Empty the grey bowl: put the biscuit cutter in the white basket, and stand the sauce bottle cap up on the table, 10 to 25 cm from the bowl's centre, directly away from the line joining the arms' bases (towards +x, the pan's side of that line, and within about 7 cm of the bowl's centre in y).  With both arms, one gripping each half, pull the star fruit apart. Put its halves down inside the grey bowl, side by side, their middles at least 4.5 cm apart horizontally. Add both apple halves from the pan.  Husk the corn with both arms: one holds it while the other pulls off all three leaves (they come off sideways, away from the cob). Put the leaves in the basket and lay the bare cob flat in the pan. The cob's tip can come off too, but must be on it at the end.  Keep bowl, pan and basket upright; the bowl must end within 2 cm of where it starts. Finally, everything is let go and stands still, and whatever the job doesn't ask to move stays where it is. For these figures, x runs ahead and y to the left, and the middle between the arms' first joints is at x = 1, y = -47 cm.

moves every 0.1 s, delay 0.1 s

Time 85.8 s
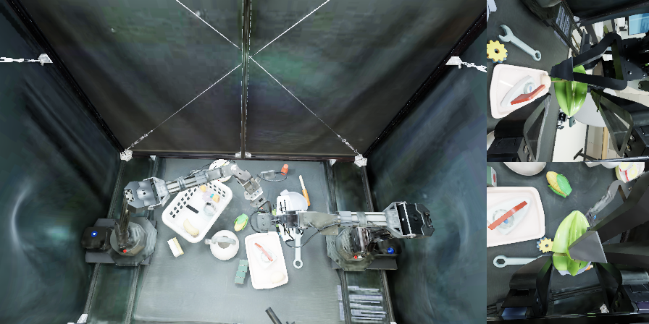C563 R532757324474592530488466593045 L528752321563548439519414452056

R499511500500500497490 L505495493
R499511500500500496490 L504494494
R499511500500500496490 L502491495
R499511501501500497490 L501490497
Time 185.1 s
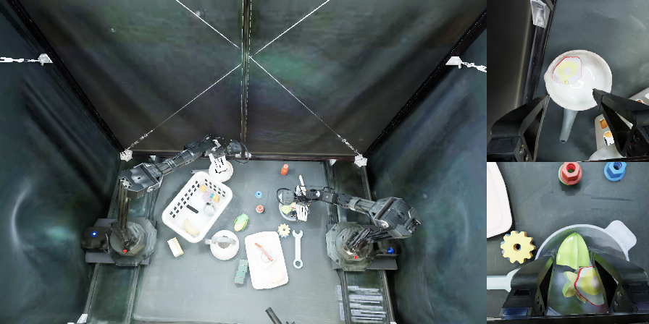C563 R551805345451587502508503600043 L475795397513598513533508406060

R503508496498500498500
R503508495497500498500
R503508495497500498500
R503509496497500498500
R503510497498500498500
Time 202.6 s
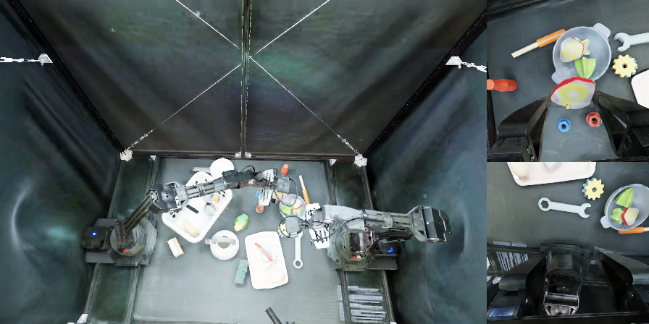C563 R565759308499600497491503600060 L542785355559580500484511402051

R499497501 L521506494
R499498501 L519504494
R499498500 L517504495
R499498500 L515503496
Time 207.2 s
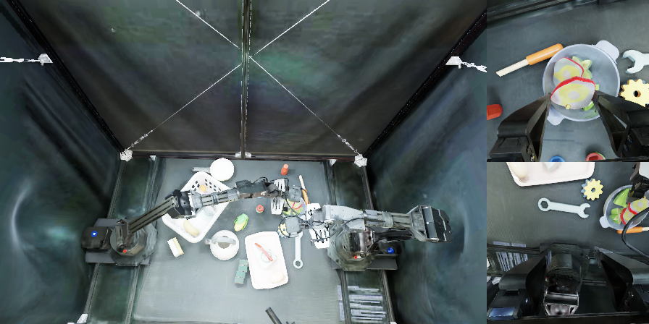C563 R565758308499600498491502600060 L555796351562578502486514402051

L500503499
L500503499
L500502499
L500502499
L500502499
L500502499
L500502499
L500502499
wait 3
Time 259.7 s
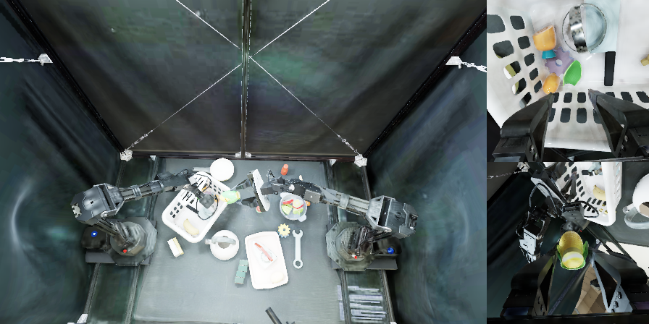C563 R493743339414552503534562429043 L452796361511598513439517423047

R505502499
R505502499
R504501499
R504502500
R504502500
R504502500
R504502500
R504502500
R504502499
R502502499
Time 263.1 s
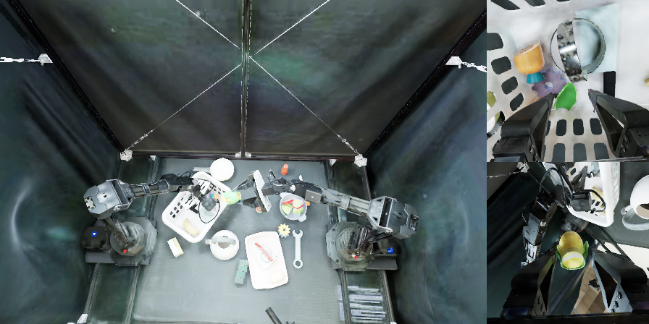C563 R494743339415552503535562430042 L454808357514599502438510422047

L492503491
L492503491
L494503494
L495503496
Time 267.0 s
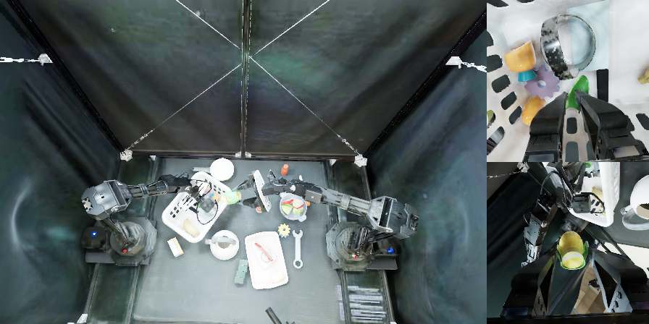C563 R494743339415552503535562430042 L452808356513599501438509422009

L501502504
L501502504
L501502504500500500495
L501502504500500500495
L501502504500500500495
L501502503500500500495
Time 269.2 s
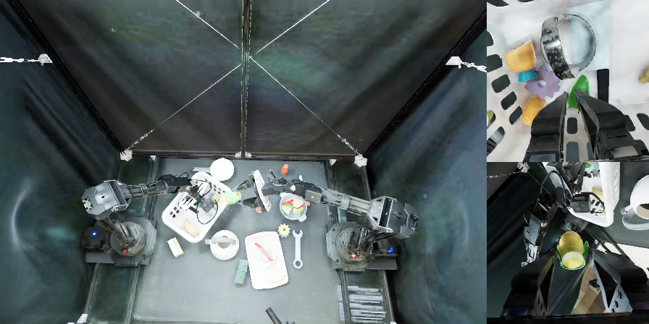C563 R494743339415552503535562430042 L452808356513599501438509422007

L501497503
L501496502
L501496502
L500495502
L501495502
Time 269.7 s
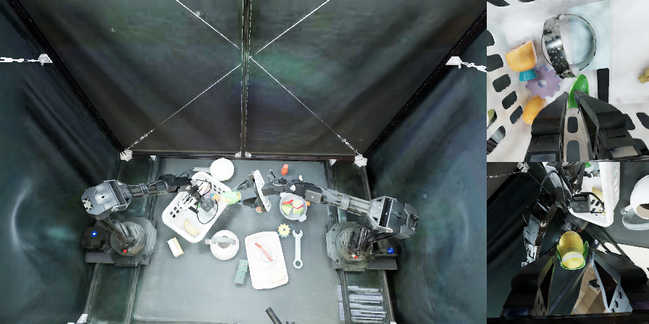C563 R494743339415552503535562430042 L452808356513599501438509422007

L501494503
L501493503
L502492503
L501492503
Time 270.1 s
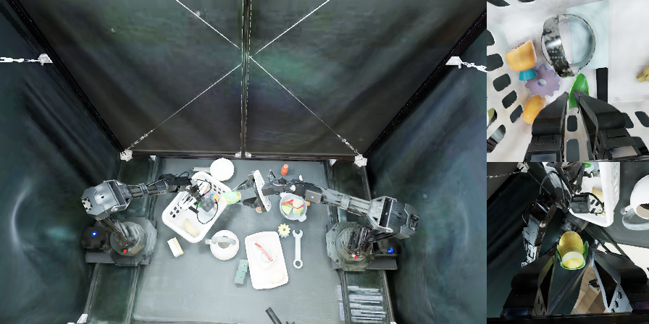C563 R494743339415552503535562430042 L452807356512599501437508422006

L501494503
L501495503
L501495503
L501495503
L501496503
L501496502
L501496503
L501495503
L501496503
L501496503
L501496503
L501496503
L501496503
L501496503
L501496502
L501496502
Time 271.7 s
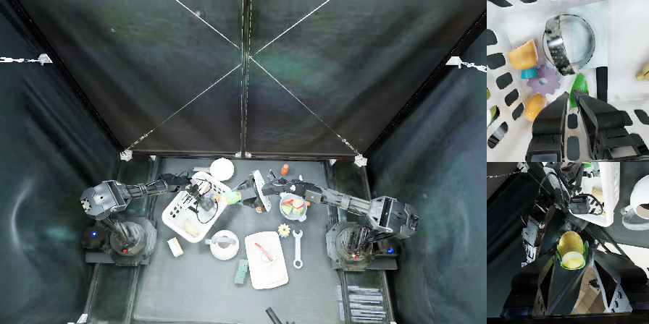C563 R494743339415552503535562430042 L452806356513599501437509422006

L501498501
L500498501
L501498502
L500498501
L501498501
hold
L501498501
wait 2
L499492498498499501500
L499485496496499501500
L494484490494498502500
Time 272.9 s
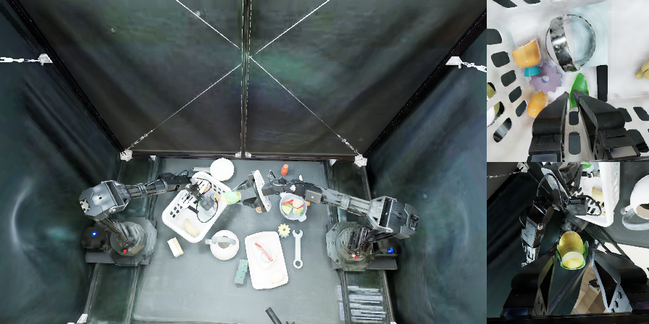C563 R494743339415552503535562430042 L452804357512599500438508422005

L491486485493498503500
L487493479492498503500
L485498476492498503500
L482503473492498503500
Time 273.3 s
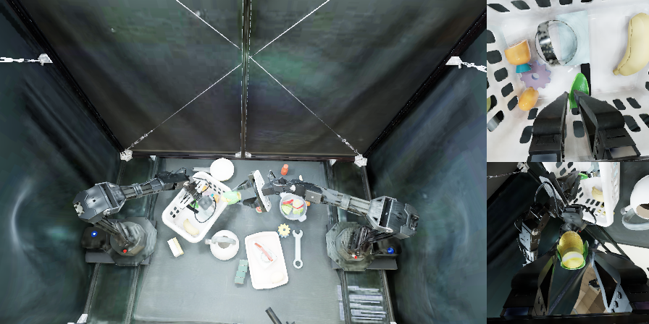C563 R494743339415552503535562430042 L449800352510599493439500420005

L482506472492498504500
L487506480494499503500
L490510483495499503500
L491513485495500502500
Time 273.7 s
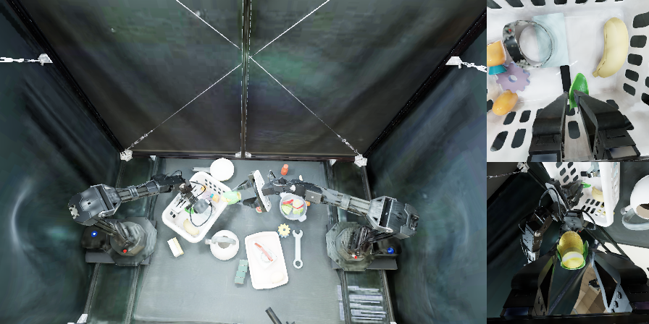C563 R494743339415552503535562430042 L444800346507599486442493419005

L492513487496500502500
L495514490497501502500
L495515492498501502500
L496515493498501502500
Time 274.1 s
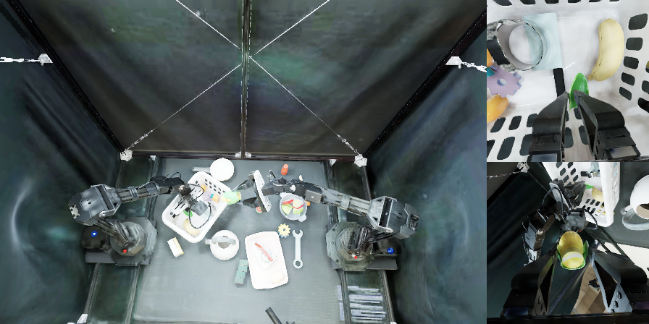C563 R494743339415552503535562430042 L443802344507598484442491419005

L496512494
L496512494498501502500
L496513493498501502500
L496514494
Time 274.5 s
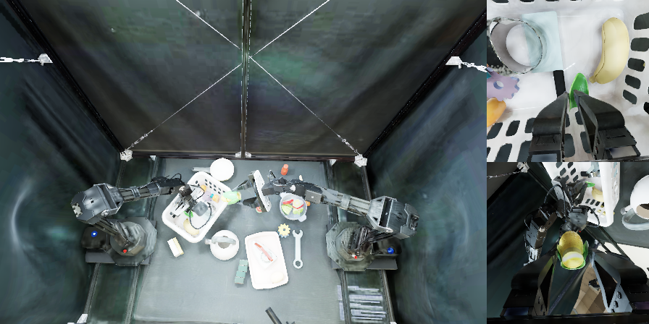C563 R494743339415552503535562430042 L443805344508598484443491419005

L496511494498501502500
L496508493498501502500
L496506493498501502514
L495506493498502502513
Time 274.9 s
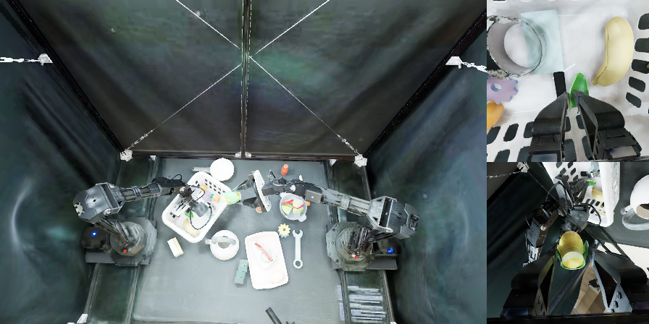C563 R494743339415552503535562430042 L444807344508598484443491419007

L495506493498502502509
L496506494498501502500
L496505494
L496505494
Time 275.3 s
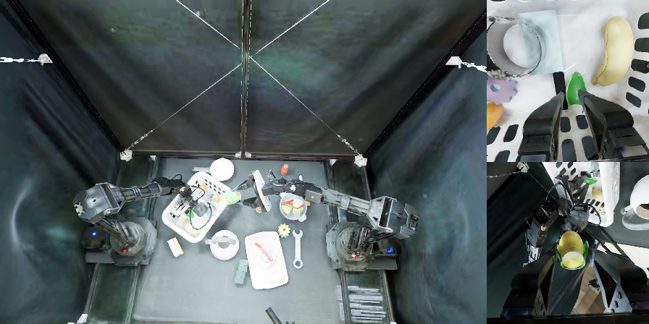C563 R494743339415552503535562430042 L443807343507598484442491419018

L496505494
L496505495
L496505494
L496505494
L496505494
L496505494
L496505495
L497505495
L497505495
L497504495
L497504495
L497504496
L497504496
L497504495
L497504496
L497504495
L497504495
L497504496
L497504496
L497504496
L497504495
L500489497
L504474499
L508454502500500500526
L508443503500500499526
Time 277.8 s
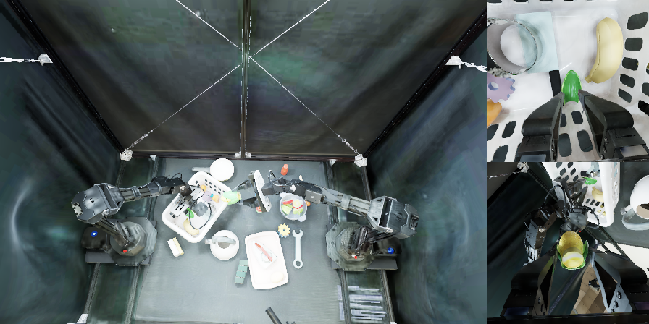C563 R494743339415552503535562430042 L443802343505598482442488419023

L507438501500500497516
L506437500500499496500
L510439498500496492500
L515442496499493488500
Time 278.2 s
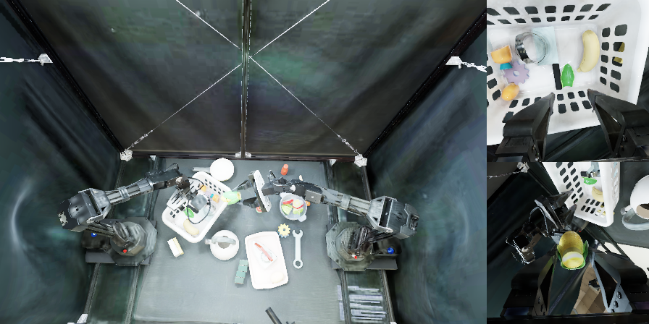C563 R494743339415552503535562430042 L445782342508598481442489419044

L520449495497490484500
L524455496496489482500
L526461498496489480500
L527465500496489480500
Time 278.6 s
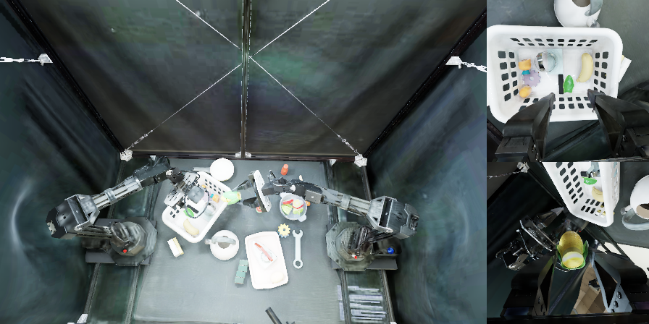C563 R494743339415552503535562430042 L451766340527594479450495414044

L528466501496489480500
L528466502496488480500
L527465503496488480500
L525463505496488480500
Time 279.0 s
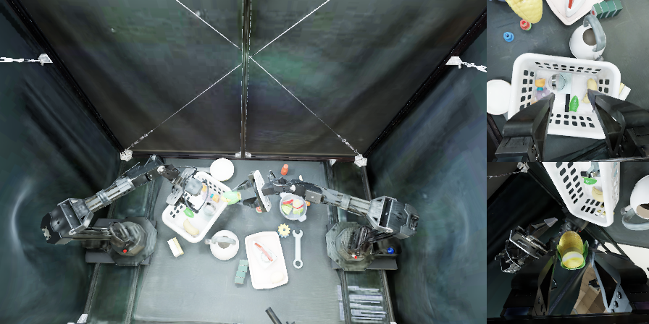C563 R494743339415552503535562430042 L459755339550584479460501408044

L524461506495488481500
L522460507495488481500
L520459508495488481500
L520457508495489480500
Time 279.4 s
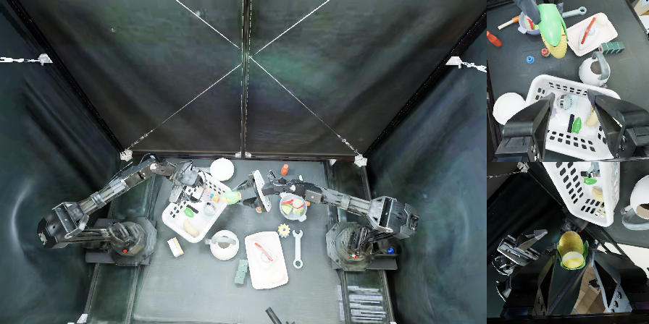C563 R494743339415552503535562430042 L467744340569570482473503404044

L525467508495490483500
L529476507496491485500
L526485504497494490500
L523496500498497494500
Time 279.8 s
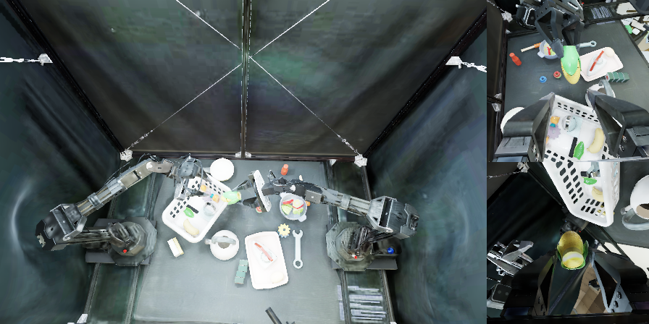C563 R494743339415552503535562430042 L474734343583555488484502401044

L519503499498499497500
L517505499
L514505498
L512504498
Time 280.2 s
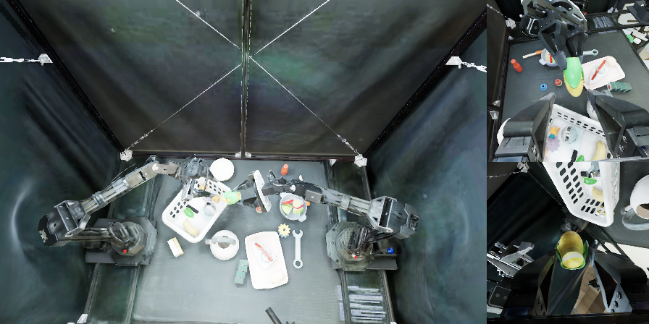C563 R494743339415552503535562430042 L479734342585552488486501401044

L511504498
L510504499
L510504498
L510504498
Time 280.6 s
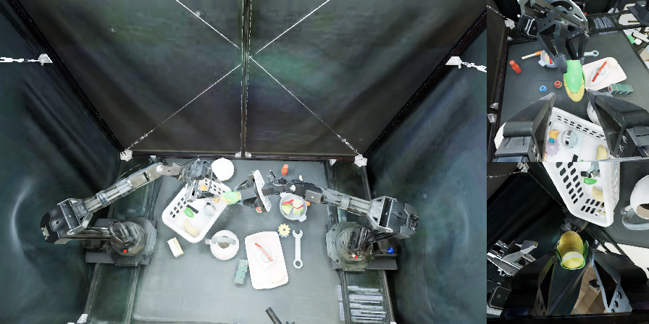C563 R494743339415552503535562430042 L482736342585552488486500401044

L508503497
L505502499
L503500500
L503500500
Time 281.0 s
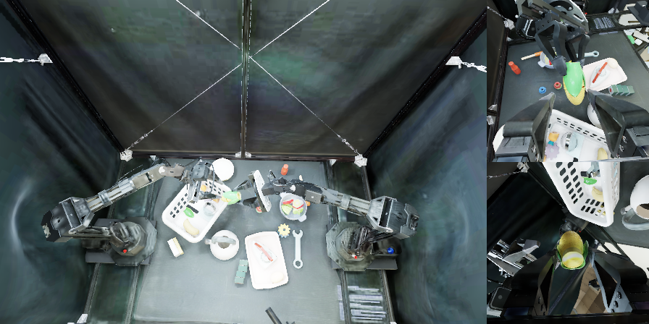C563 R494743339415552503535562430042 L484737341585551488486500401044

L503500499
L503500499
L503500500
L503500500
L503500500
L502500500
L502500500
L502499500
L502499500
hold
L502499500
L502499500
L502499500
L502499500
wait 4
L507499497499499500500
L512500494497497500500
L513501492497498500500
L511503495
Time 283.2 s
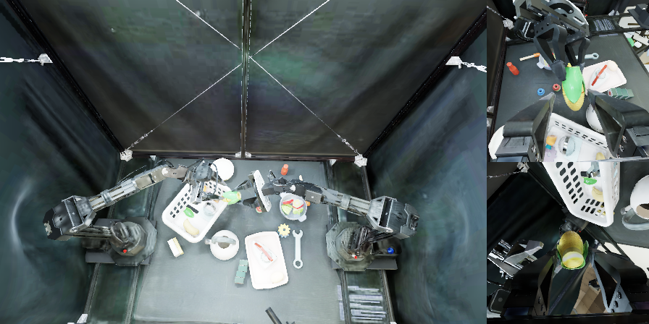C563 R494743339415552503535562430042 L487737340585551488487498401044

L509503498
L508504499
L505502499
L505503499
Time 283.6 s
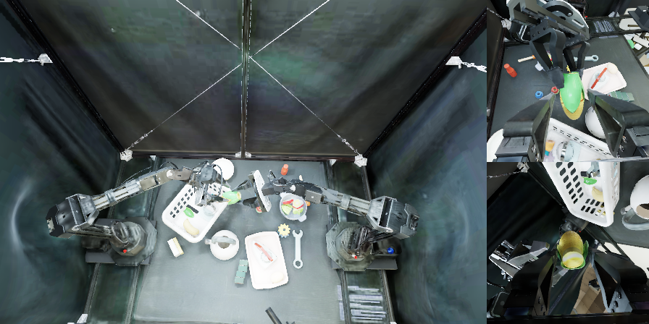C563 R494743339415552503535562430042 L490738339585551488488498401044

L506503499
L507503499
L504501499
L502500499
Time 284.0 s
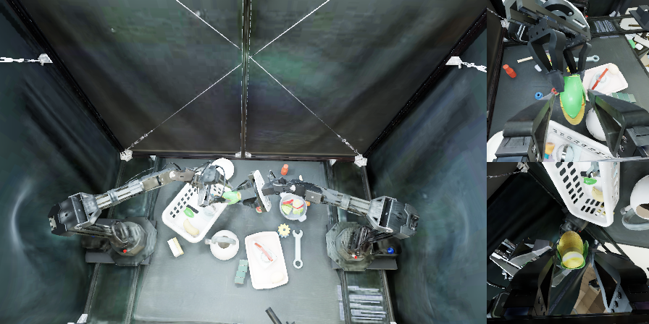C563 R494743339415552503535562430042 L492740339585551488488498401044

hold
hold
hold
hold
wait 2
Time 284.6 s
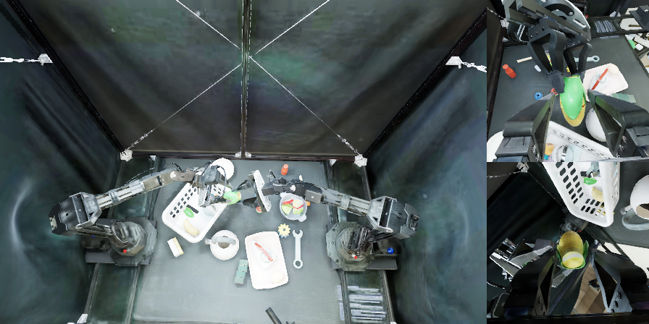C563 R494743339415552503535562430042 L492740339585551488488497401044

L499501500
L499503500
L499503500
L498503500
L498503499
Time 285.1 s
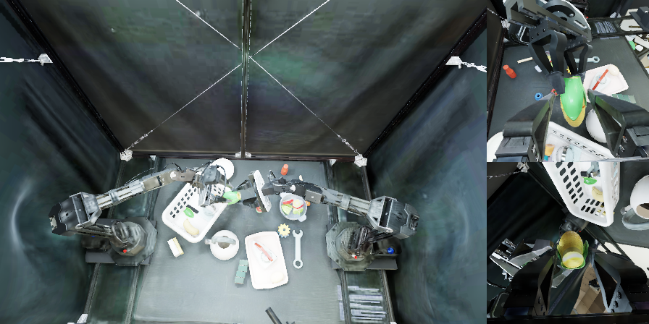C563 R494743339415552503535562430042 L493740339585551489488497401045

L498503499
L498504499
L498504499
L498504499
L498504499
L498504499
L498504499
L498504499
L498503499
L498502500
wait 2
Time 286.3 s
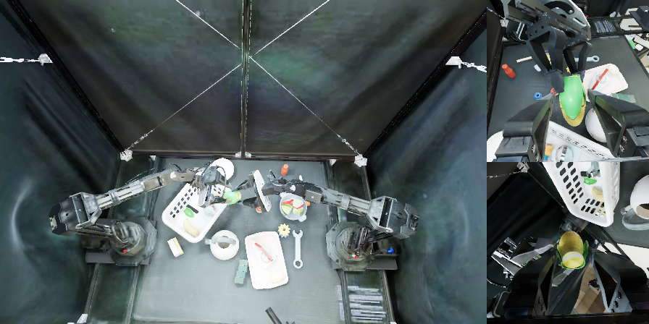C563 R494743339415552503535562430042 L492740339585551488488497401045

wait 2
L500499500500499500460
L500499500500499500460
L500499500500500500462
L500499500500500499462
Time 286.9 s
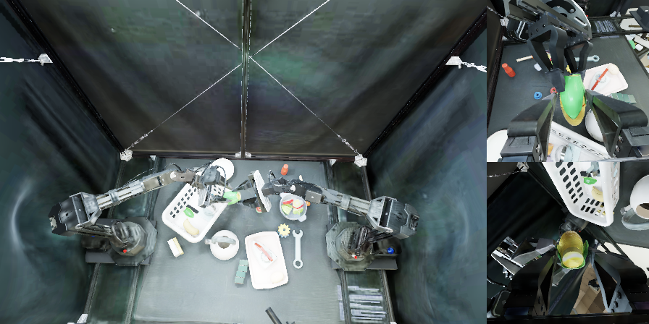C563 R494743339415552503535562430042 L492741339585551488489497401038

L500500500500500499462
hold
hold
hold
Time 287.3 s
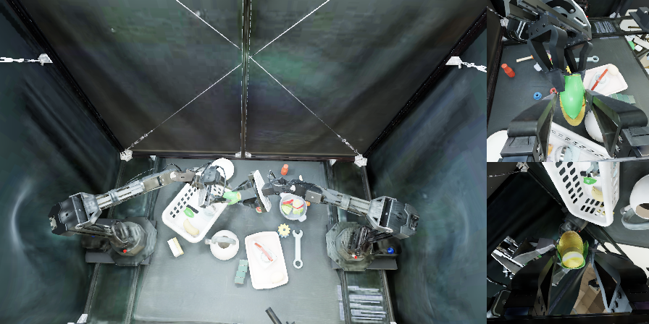C563 R494743339415552503535562430042 L492741339585551488489496401038

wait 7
L500500500500500500514
L500499500500500500506
L500500500500500500505
hold
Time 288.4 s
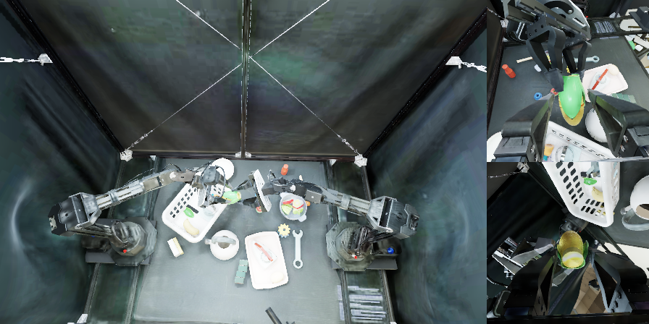C563 R494743339415552504535562430042 L492740339586550488488497401045

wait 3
L498500500
L496501500
L496500500
L497500501
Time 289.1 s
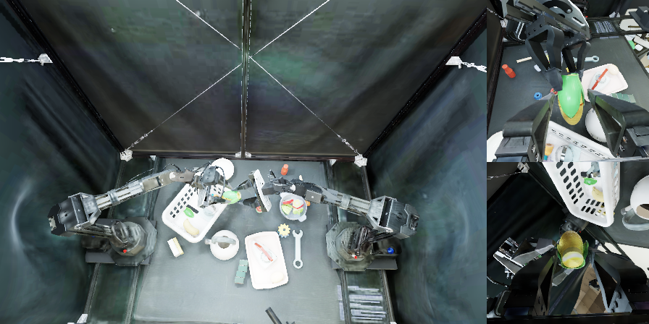C563 R494743339415552504535562430042 L492740338586550488488497401045

L498500502
L499500502
L499501502
L499501502
L499500502
L499501502
L499500502
L499500502
L499500502
L499501502
L499500502
L499500502
L499500502
L499500502
L499500502
L499500502
L499500502
L499500502
L499500502
L499500502
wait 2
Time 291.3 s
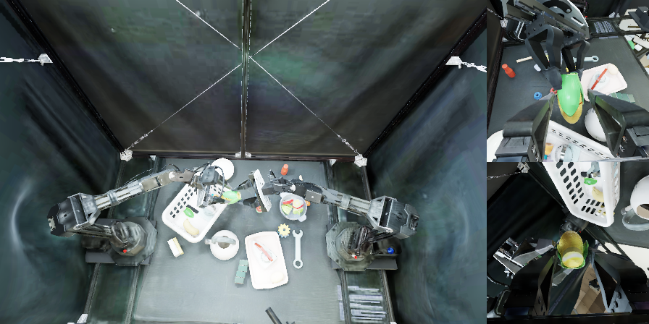C563 R494743339415552504535562430042 L491740338586550488488497401045

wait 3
L501500501
L501502501
L501501501
hold
L501502501
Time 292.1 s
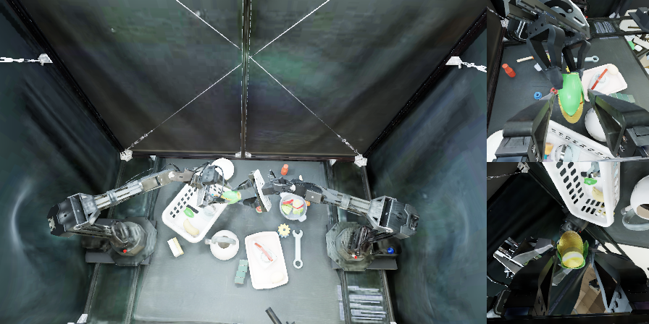C563 R494743339415552504535562430042 L491740339586550488488497401045

L501502501
L501502501500500501460
L501503501500500501460
L501502500500500501468
L501502501501500501468
